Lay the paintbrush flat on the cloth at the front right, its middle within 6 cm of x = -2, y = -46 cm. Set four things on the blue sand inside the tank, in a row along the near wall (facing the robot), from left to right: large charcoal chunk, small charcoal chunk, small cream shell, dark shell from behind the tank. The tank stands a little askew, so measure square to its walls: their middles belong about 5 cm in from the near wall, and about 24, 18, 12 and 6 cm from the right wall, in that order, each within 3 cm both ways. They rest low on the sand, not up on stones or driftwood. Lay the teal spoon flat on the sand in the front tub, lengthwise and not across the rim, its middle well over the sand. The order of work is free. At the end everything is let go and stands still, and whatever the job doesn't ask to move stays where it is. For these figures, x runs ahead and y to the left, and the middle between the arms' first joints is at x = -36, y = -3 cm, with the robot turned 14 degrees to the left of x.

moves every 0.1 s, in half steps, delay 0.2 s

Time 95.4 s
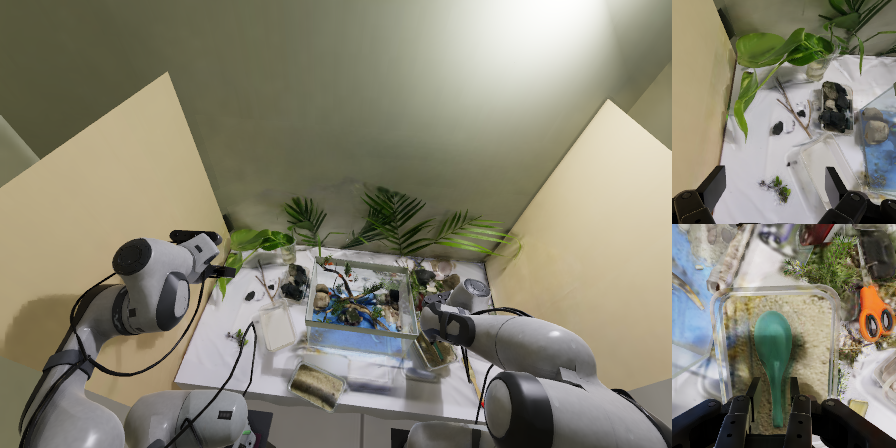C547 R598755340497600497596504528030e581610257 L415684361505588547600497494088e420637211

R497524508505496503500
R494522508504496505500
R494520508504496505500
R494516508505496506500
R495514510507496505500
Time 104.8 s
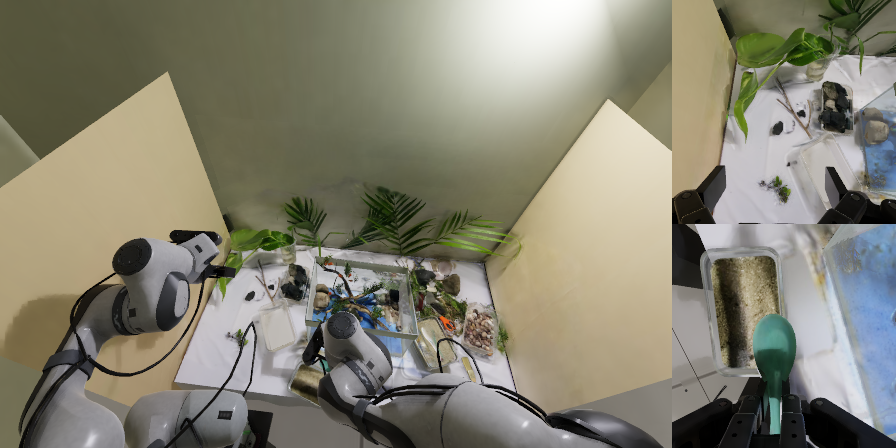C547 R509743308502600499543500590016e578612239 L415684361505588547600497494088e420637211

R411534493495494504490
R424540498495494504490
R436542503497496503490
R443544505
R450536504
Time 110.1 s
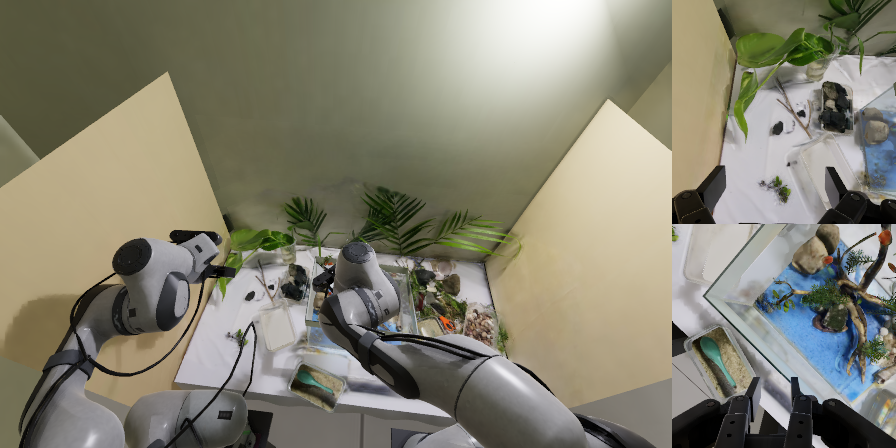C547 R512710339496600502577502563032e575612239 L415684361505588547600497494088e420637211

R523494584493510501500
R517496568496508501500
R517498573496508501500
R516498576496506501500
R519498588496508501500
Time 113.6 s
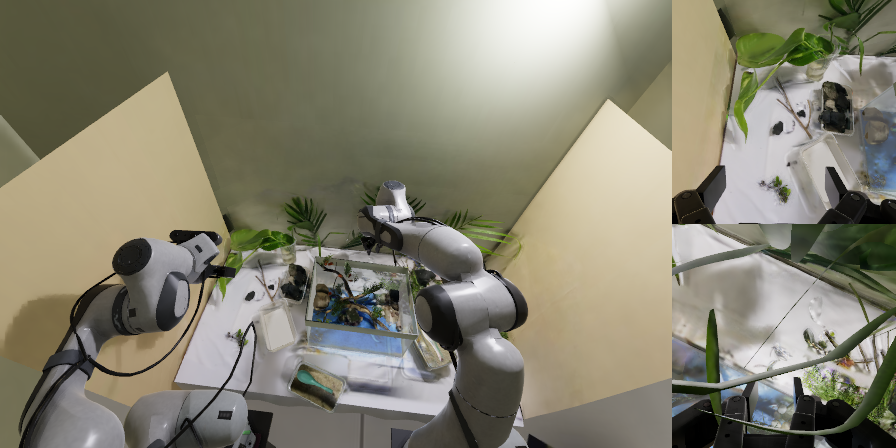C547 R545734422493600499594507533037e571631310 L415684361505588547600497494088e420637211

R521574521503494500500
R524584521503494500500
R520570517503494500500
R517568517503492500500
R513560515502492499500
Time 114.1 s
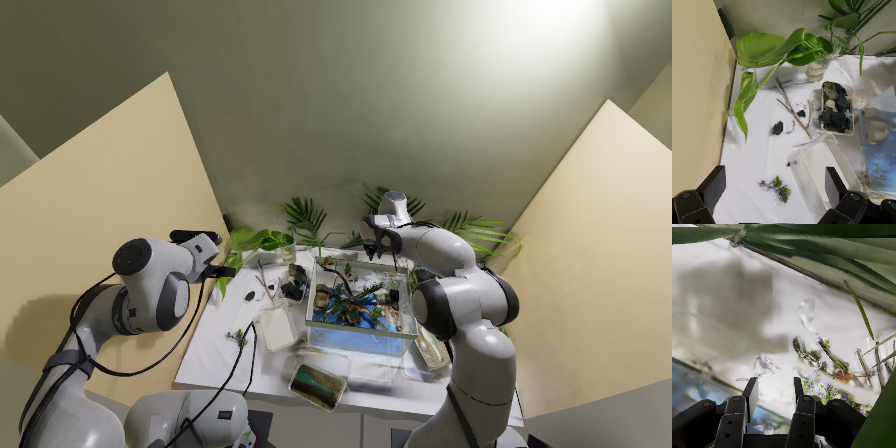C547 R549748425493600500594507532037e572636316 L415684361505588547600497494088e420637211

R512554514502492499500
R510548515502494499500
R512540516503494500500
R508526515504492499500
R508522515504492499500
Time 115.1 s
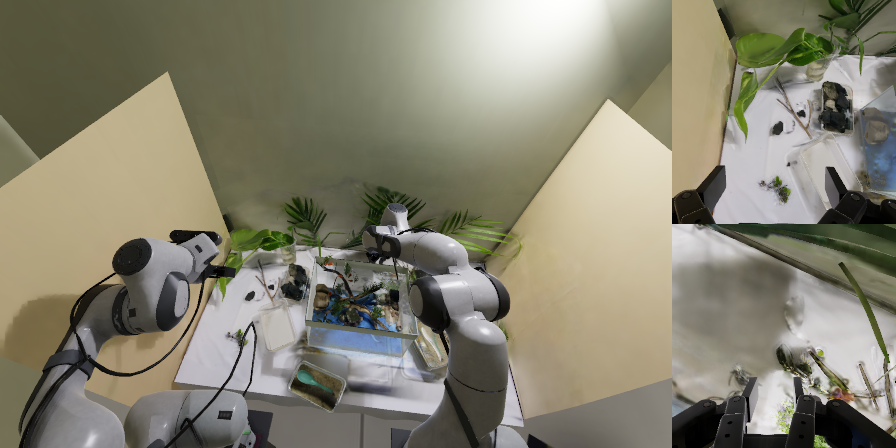C547 R553763427492600499594507532037e573643321 L415684361505588547600497494088e420637211

R505518512503492497500
R504512510503492497500
R501506510503494500500
R501502510503494500500
R501502510503494500500
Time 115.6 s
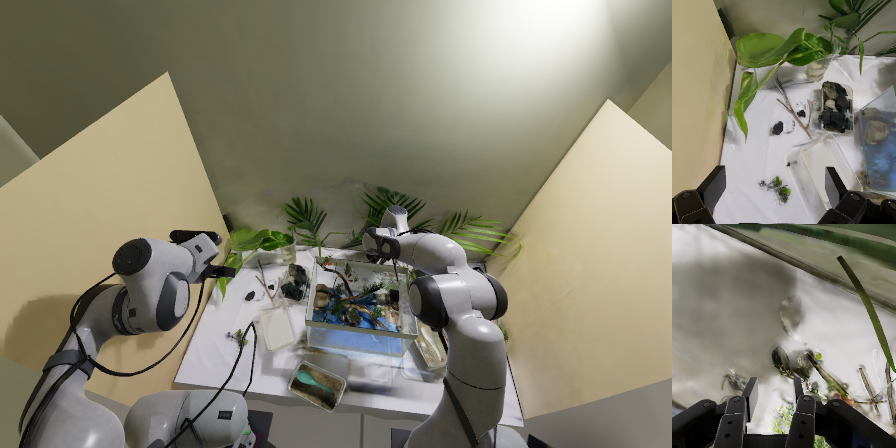C547 R554766427493600499594507533037e573644323 L415684361505588547600497494088e420637211

R499502508502492499500
R498502507502492499500
R498502507502494499500
R498502504
R498502504
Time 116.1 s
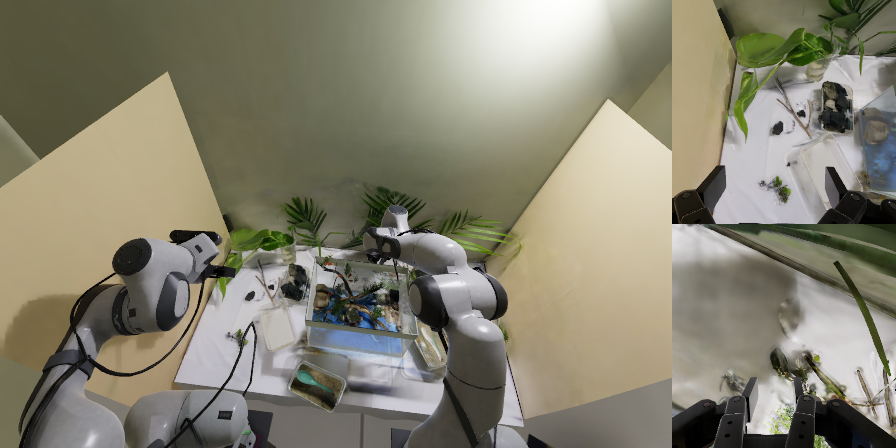C547 R555766428493600500594507534037e573645323 L415684361505588547600497494088e420637211

R498502504
R498502504
R498502504
R498502504
R497502503
R497502503
R496502501
hold
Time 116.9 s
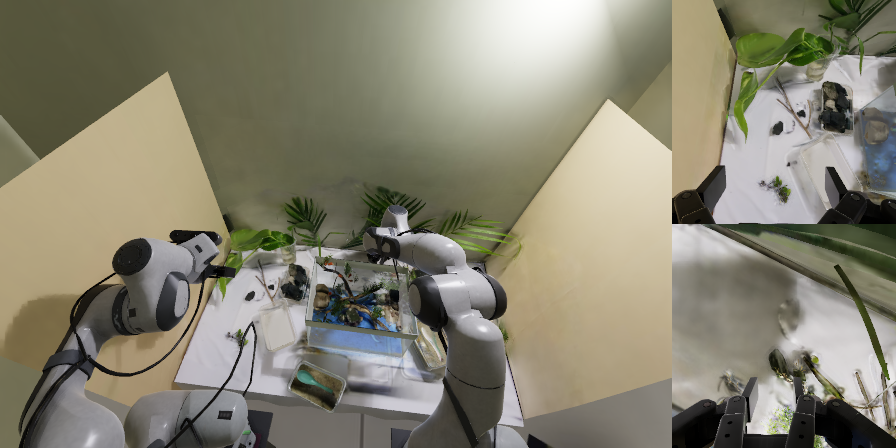C547 R555766428493600500593506535037e573645323 L415684361505588547600497494088e420637211

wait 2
R498502501501494502500
R498502501501490502500
R500506500501480502500
R500510500500472500500
R501514502501464502500
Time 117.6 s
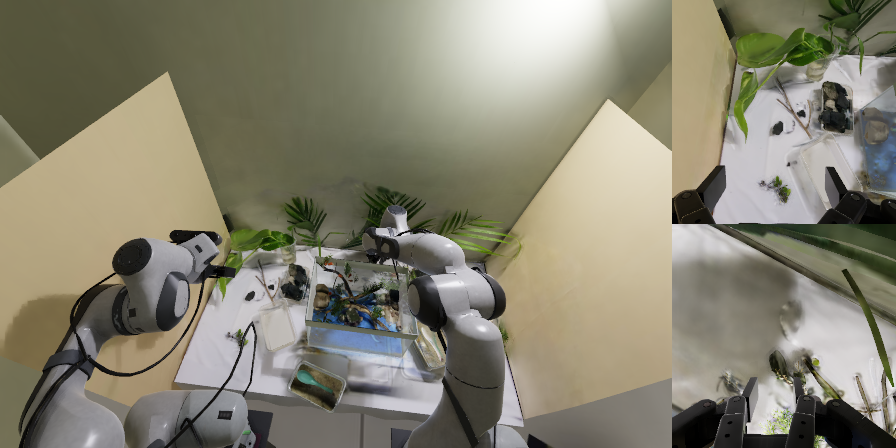C547 R555766429493600500592506539036e573645323 L415684361505588547600497494088e420637211

R503516503501458502500
R503518503501454502500
R503518503501452502500
R503520503501454502500
R501518504501458502500
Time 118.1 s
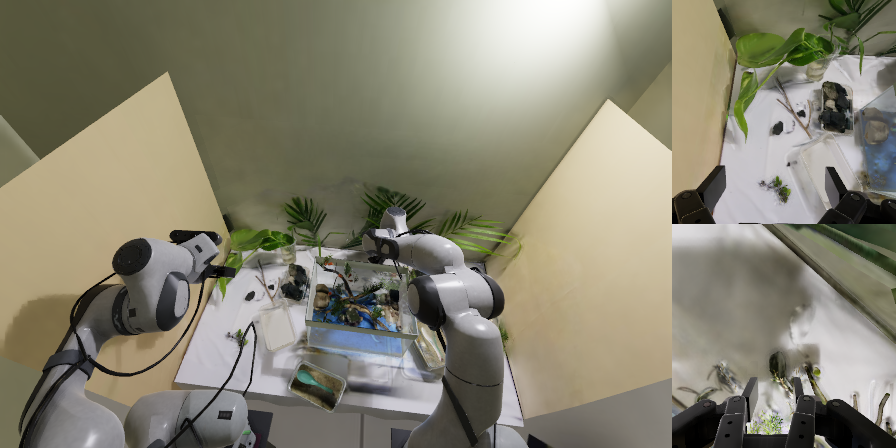C547 R555769428494600499580505559036e573647324 L415684361505588547600497494088e420637211

R500514503501468502500
R498514504501474502500
R498514504501478502500
R498510504503484503500
R497512503501488504500
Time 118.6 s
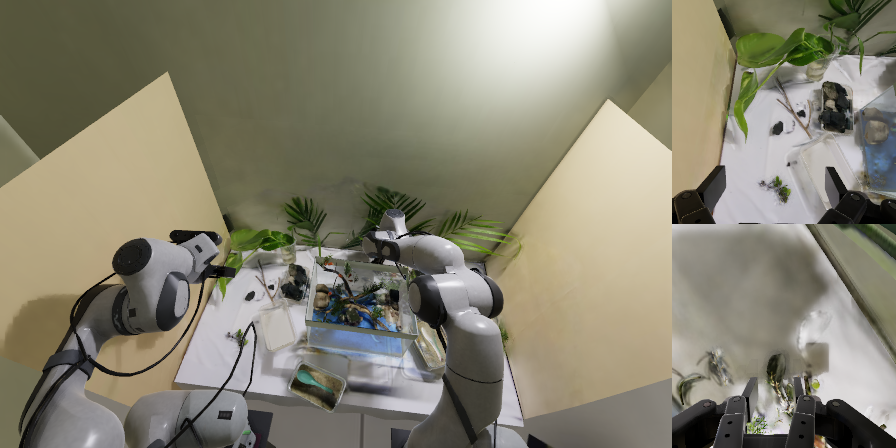C547 R556772429495600498565505576036e575649326 L415684361505588547600497494088e420637211

R498512501500492503500
R498510501500494503500
R497512503
R495514504
R497512503
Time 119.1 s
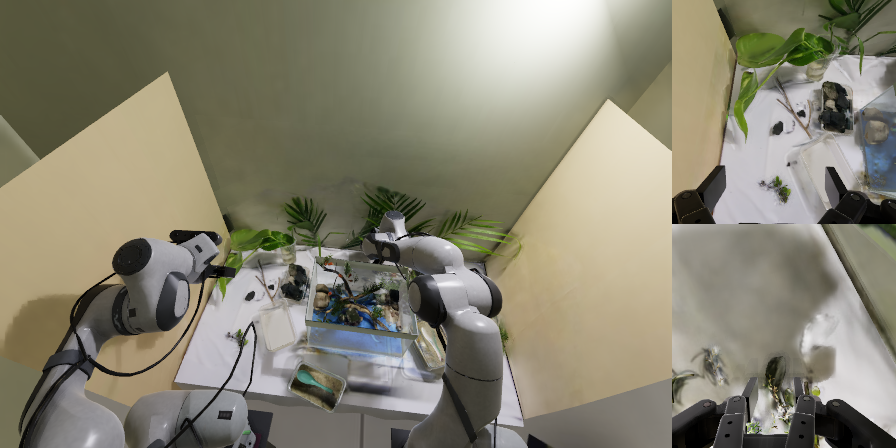C547 R556775429495600498560505580036e575651327 L415684361505588547600497494088e420637211

R497510503
R497508503
R497506503
R497506503
R497506503
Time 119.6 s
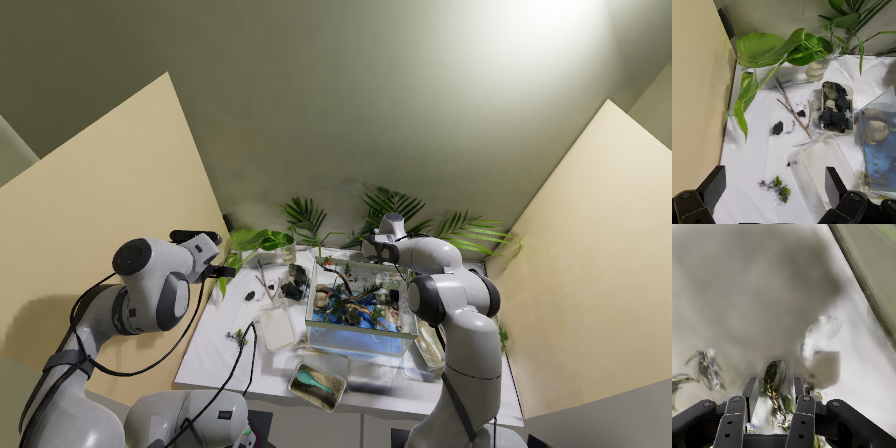C547 R556777429494600498559505580036e575652328 L415684361505588547600497494088e420637211

R497510503
R496512501
R497514500
R497516500
R497520500
R497522500
R497524500
R497526500
R497530500
R497532500
R500500500500500500500
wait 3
R500500500500500500463
R499500498500502500463
R499500498498502501467
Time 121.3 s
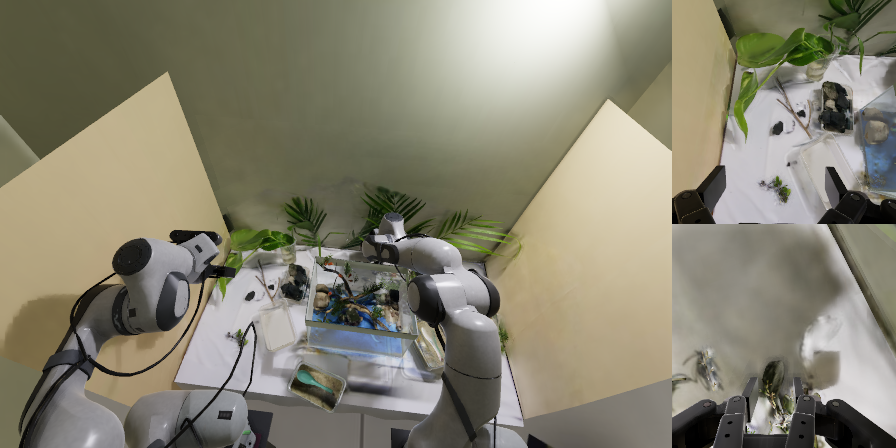C547 R556778429495600498559504581035e575652328 L415684361505588547600497494088e420637211

R497502497498502501476
R497502497498502501486
R497502497498502501488
R497502497498502501488
R497502497498502501488
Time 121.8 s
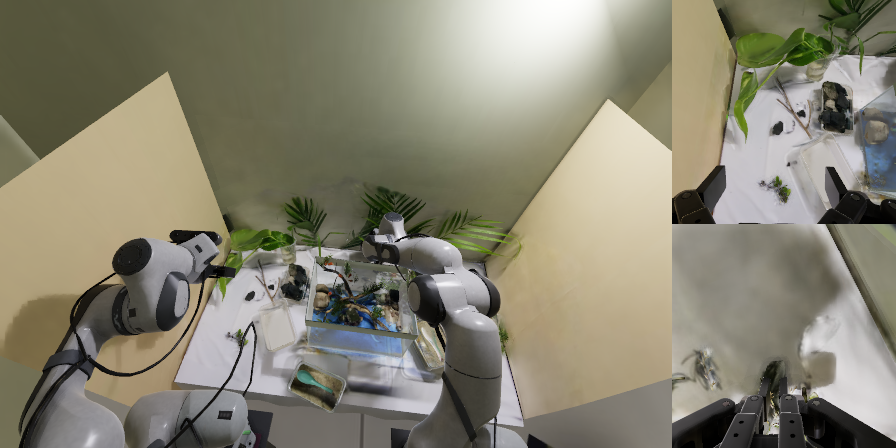C547 R556777429495600499558504581012e575653328 L415684361505588547600497494088e420637211

R497502497
R497502497
R497502497
R497502497
R497502497
R497502497
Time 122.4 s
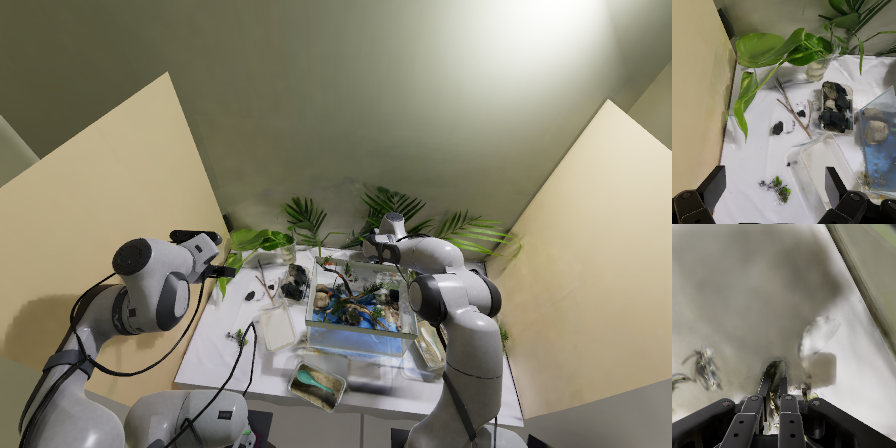C547 R556777429494600498558504581012e576653328 L415684361505588547600497494088e420637211

hold
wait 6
R500486497
R502472499
R504442499
R507412502
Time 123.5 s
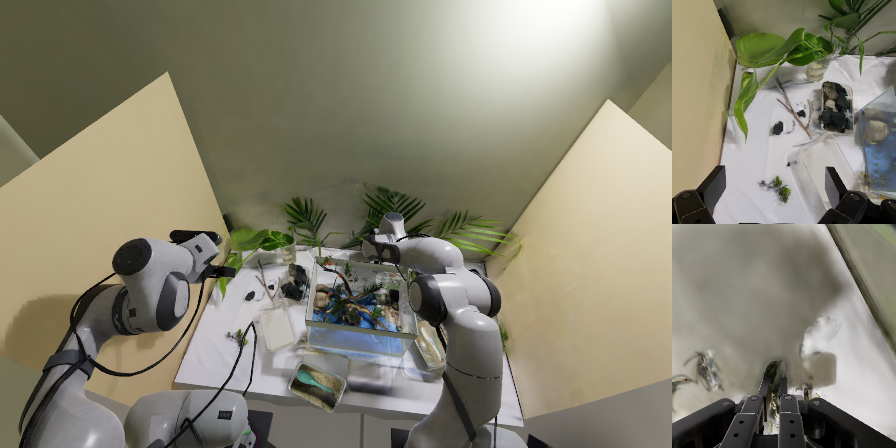C547 R555777429494600498559505581012e576652328 L415684361505588547600497494088e420637211

R508382501
R510364496
R508348482
R506340468
R503332452
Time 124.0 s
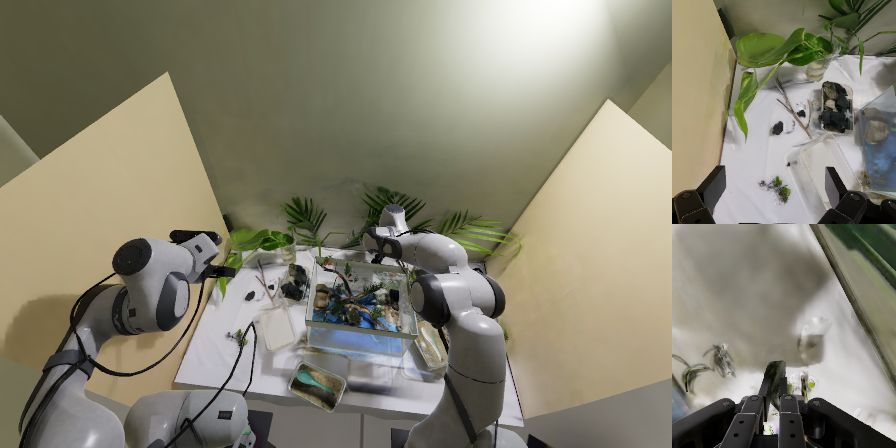C547 R556766430495600497558505581012e576648325 L415684361505588547600497494088e420637211

R501328438
R501372441
R501372435
R501370432
R499358421
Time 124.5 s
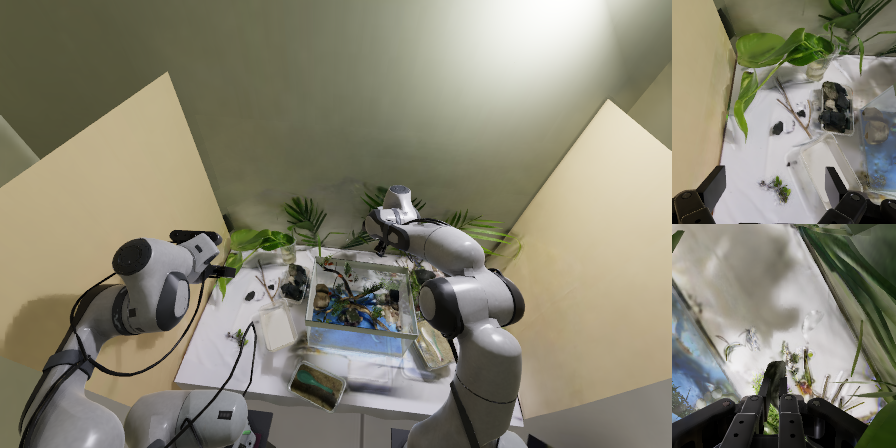C547 R555740426496600497558504581012e576635315 L415684361505588547600497494088e420637211

R499344411503504503490
R501378425503504503490
R499392405501508502490
R496406386500512500490
R495440374499516498490
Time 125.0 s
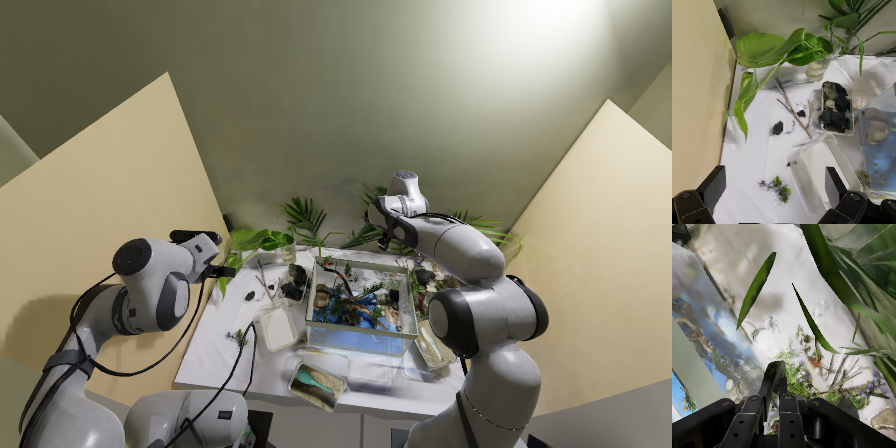C547 R555718417497600497559504581012e575625303 L415684361505588547600497494088e420637211

R496464368500518497490
R497486367499520496490
R500496394502514499490
R499512402503516497490
R499524408505520496490
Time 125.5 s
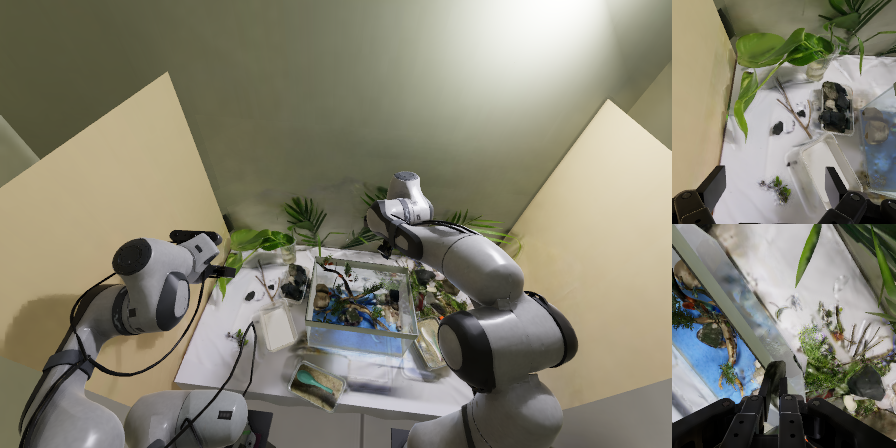C547 R554711399501600494566504575012e574617288 L415684361505588547600497494088e420637211

R499536405503524495490
R498528422505518496490
R501532425506520495490
R503536425508522491490
R507544420506526489490
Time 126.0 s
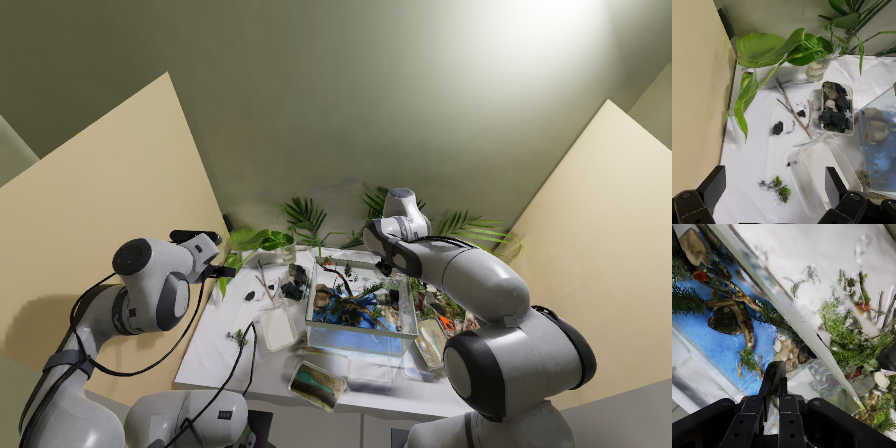C547 R553717384504599490574504568012e573614280 L415684361505588547600497494088e420637211

R508534434508520491490
R511540434509520489490
R513544436509522486490
R513554427508526485490
R509542441508520488490
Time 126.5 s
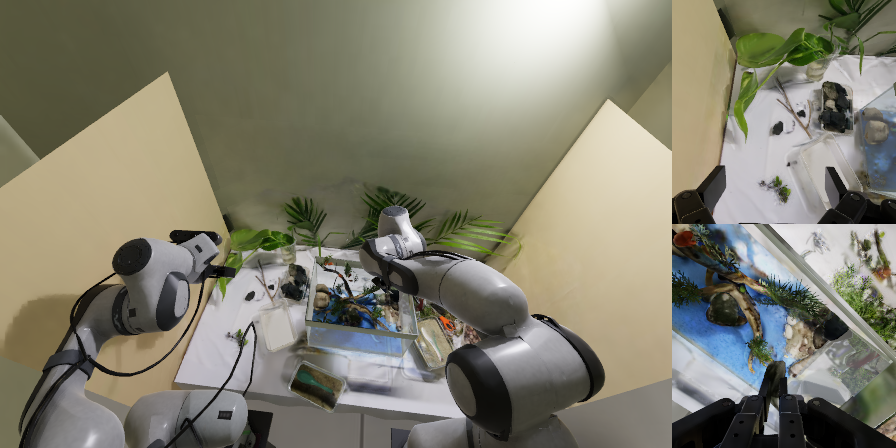C547 R552727373509599487582500557012e572612275 L415684361505588547600497494088e420637211

R509544441509522489490
R512548441509524486490
R514556437508528485490
R512544447508520488490
R510548448509520489490
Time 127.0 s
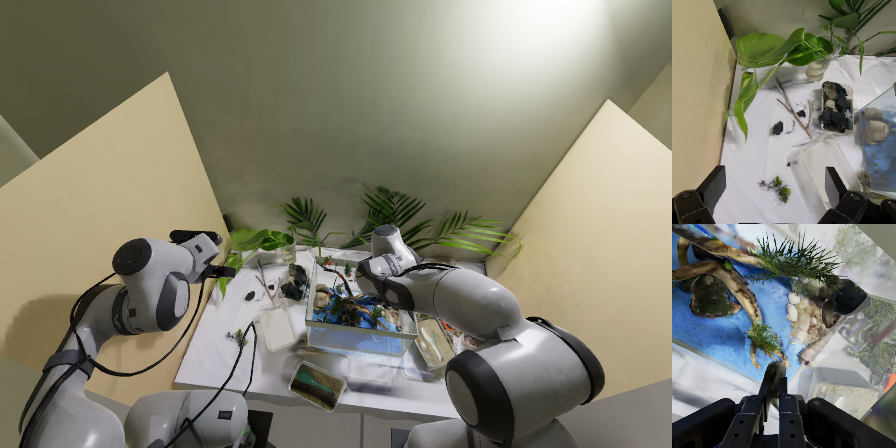C547 R553738363516597484589493544012e571612274 L415684361505588547600497494088e420637211

R510554448511522488490
R511566443511526485490
R509554452508520488490
R506562458508516491490
R508568464508516493490
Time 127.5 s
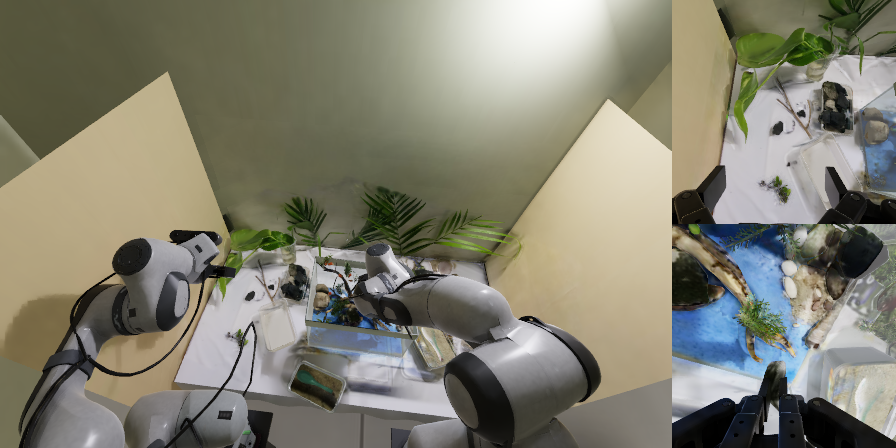C547 R554748353523596483594484531012e570612274 L415684361505588547600497494088e420637211

R507560472507512496490
R509564476506510498490
R507560483506506498490
R508554488506504500490
R508546491506502500490
